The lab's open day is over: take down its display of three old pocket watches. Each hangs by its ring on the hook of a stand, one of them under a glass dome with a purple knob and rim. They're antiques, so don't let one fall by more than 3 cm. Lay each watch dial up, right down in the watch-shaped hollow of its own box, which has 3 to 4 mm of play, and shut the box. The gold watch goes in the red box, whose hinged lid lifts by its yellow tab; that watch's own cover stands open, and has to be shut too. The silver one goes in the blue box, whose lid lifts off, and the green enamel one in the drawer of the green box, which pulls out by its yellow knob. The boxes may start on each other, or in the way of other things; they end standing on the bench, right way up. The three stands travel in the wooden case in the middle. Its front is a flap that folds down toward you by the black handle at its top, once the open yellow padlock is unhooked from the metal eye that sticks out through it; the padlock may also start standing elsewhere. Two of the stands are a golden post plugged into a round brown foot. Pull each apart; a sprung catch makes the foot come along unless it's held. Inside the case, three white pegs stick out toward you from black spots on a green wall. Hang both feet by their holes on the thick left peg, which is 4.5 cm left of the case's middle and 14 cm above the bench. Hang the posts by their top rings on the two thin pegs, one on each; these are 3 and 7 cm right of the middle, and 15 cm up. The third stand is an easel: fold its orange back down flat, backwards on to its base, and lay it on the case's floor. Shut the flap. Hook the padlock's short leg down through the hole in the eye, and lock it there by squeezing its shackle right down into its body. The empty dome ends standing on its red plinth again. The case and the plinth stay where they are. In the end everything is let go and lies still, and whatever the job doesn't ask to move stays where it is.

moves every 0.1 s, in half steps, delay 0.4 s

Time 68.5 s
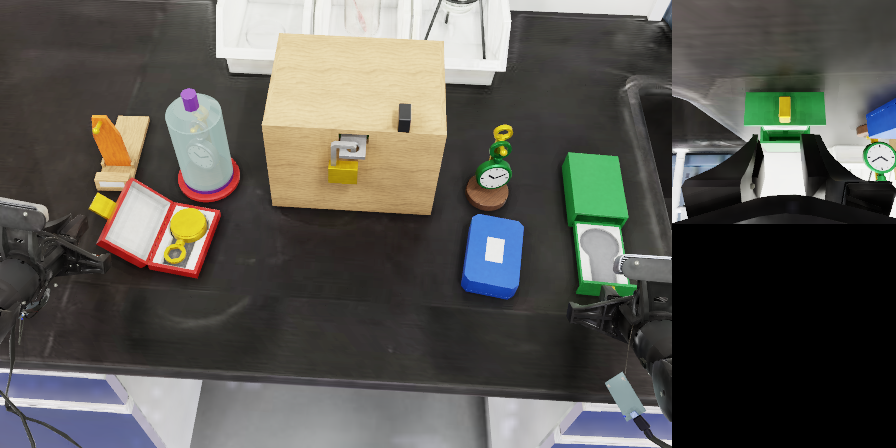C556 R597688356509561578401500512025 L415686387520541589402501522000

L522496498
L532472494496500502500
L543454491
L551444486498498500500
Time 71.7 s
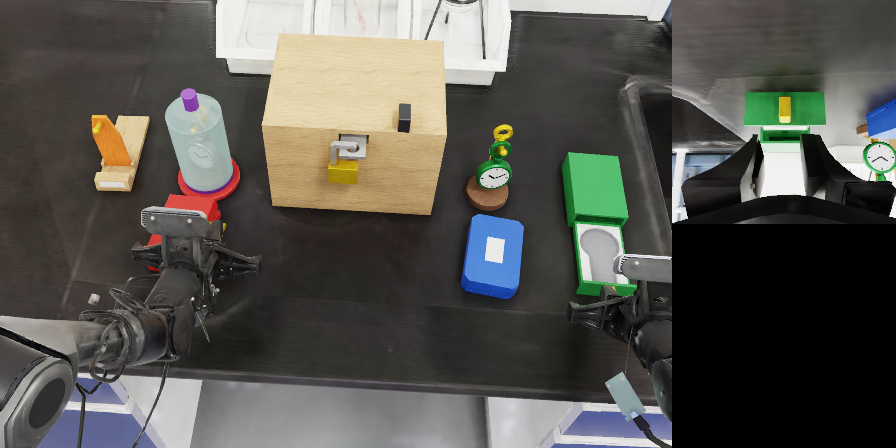C556 R597688356509561578401500512025 L463688383513541590401503514000

L512508497500508506500
L512506497500508506500
L512508497500506506500
L510506497500506504500
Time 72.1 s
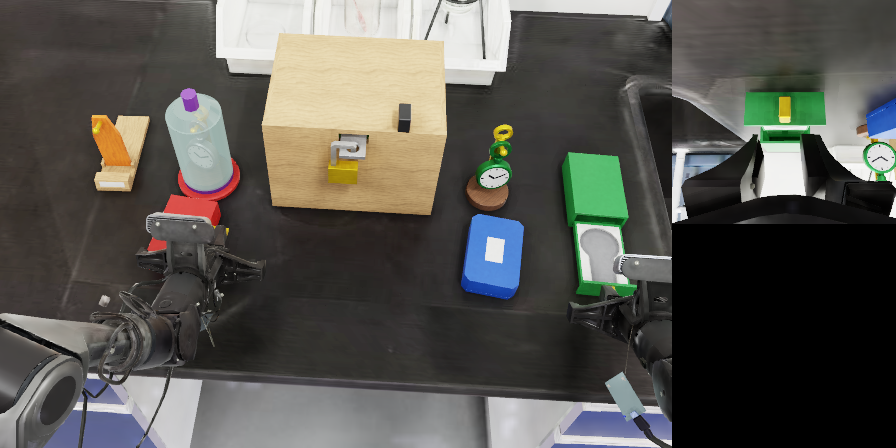C556 R597688356509561578401500512025 L463690383513541590401503513000

L510504497500506504500
L508504497
L504504498
L502504498
hold
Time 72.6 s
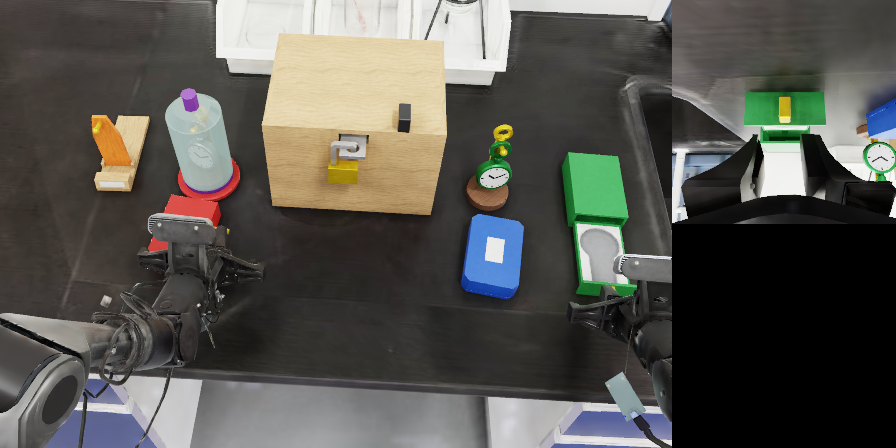C556 R597688356509561578401500512025 L464690383514541590401501515000

hold
L496482480
L493460458
L475452484502498498500
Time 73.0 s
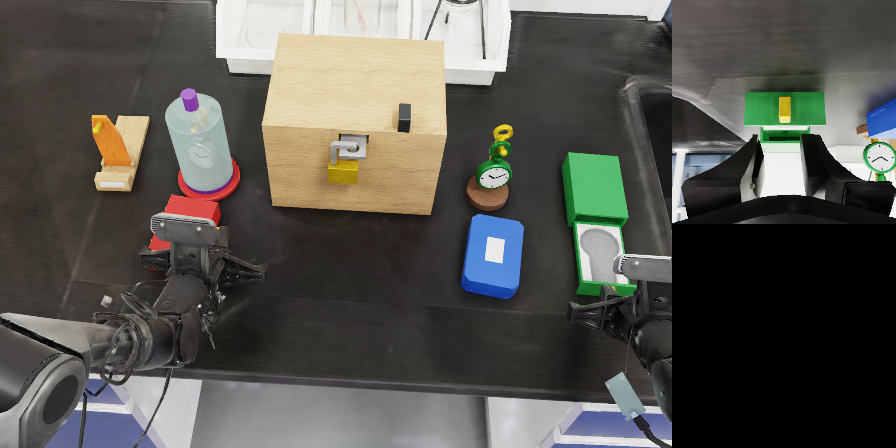C556 R597688356509561578401500512025 L465690383515541590401500516000

L458450521506496496500
L451464544508494495500
L442474557508494495500
L441478565510494495500
L437488569508496495500
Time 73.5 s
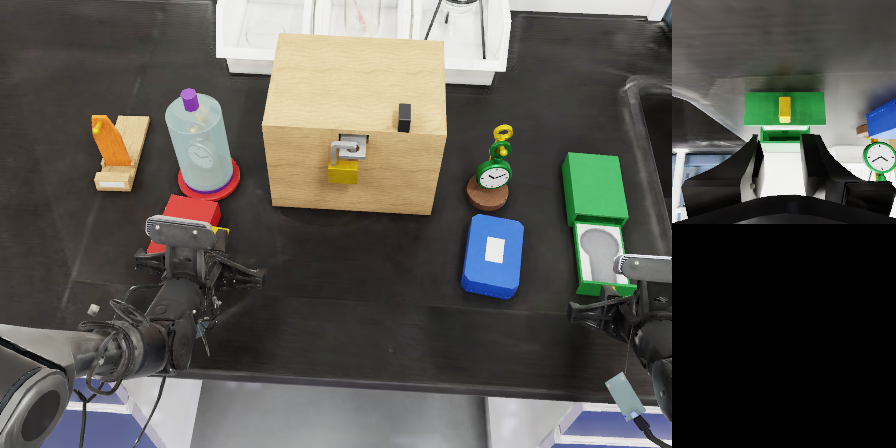C556 R597688356509561578401500512025 L464686379516541590402500517000

L450492552506496496500
L446492548506496498500
L438488551506494498500
L430486558508494497500
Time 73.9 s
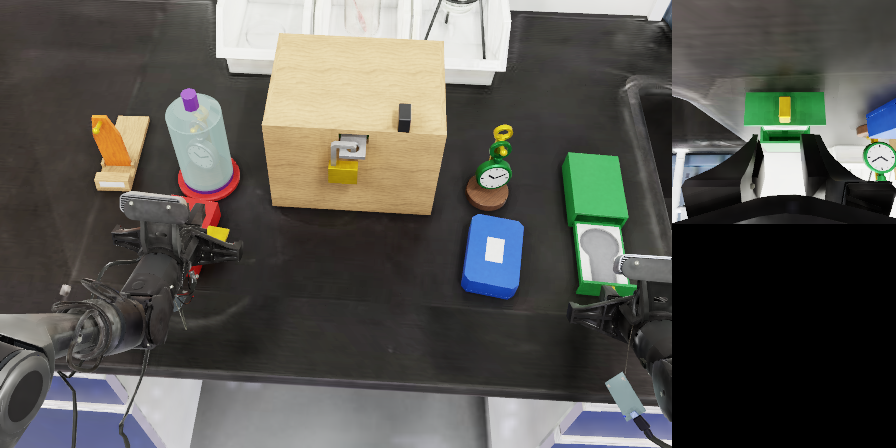C556 R597688356509561578401500512025 L454683390514536592401501515000

L439486547506494498500
L435486543506494498500
L429486544506494498500
L421484546508494497500
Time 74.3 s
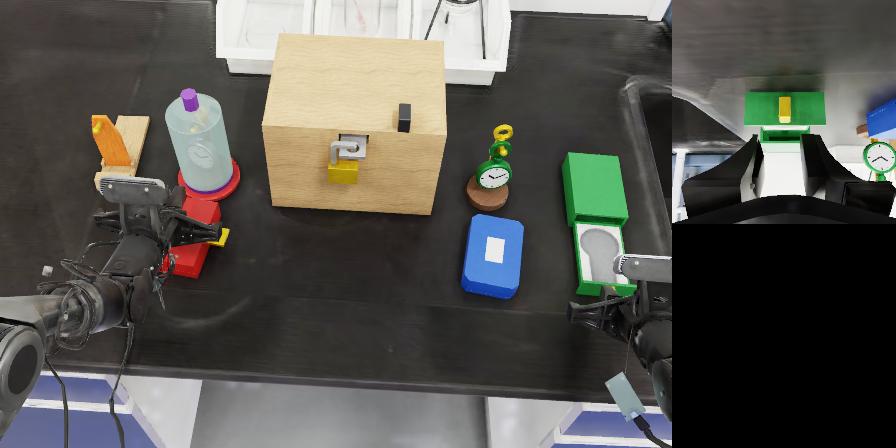C556 R597688356509561578401500512025 L446684398513534593401501513000

L431482537508494497500
L436482529506494498500
L444480524506494498500
L450478522506494500500
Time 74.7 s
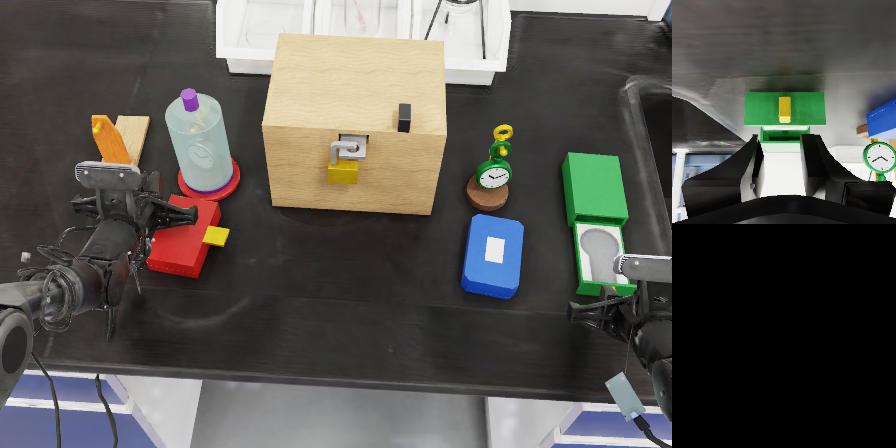C556 R597688356509561578401500512025 L437685404512532594401501512000

L455478519506494500500
L457476517506494498500
L463476515506494498500
L467474513506494498500
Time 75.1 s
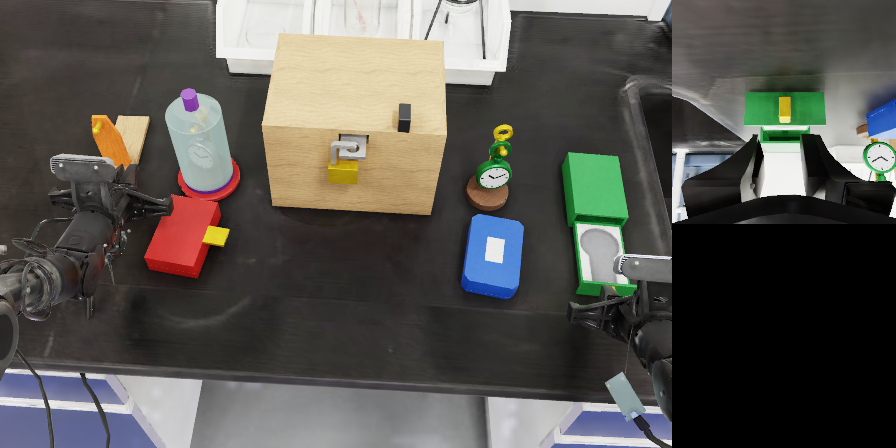C556 R597688356509561578401500512025 L429686408510531595401500511000

L469474512506494498500
L469474512506494498500
L467472513506494498500
L473472510506496498500
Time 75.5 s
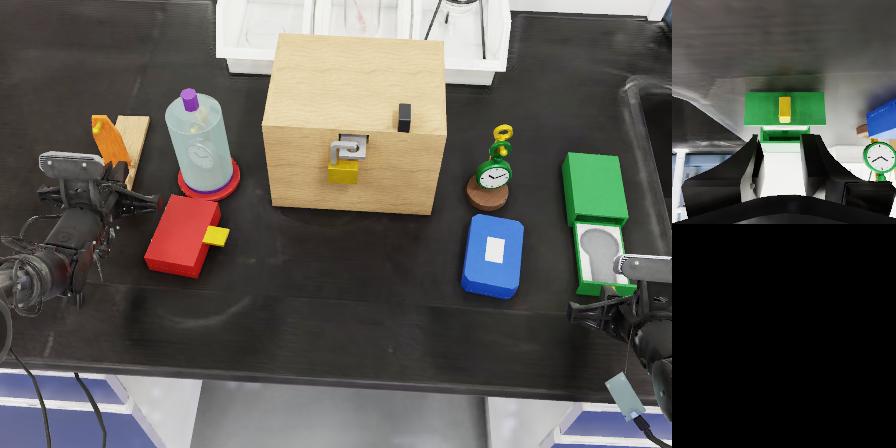C556 R597688356509561578401500512025 L425687410509531595401500510000

L479472510506496498500
L483472507504496496500
L485470507506494496500
L484470505506494496500
